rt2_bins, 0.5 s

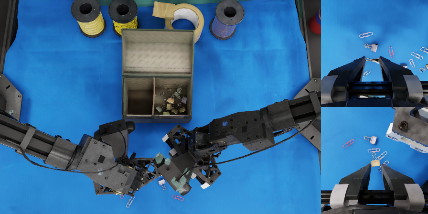R -142 -50 42, -29 33 -90, 76 65 -1, 16. L -163 74 40, 3 3 -100, 29 -96 -2, 26. Camera -159 11 781, 23 -2 -97, 1 -100 2

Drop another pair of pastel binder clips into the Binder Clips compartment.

0 129 127 132 130 125 128 249 131 127 132 125 127 122 227
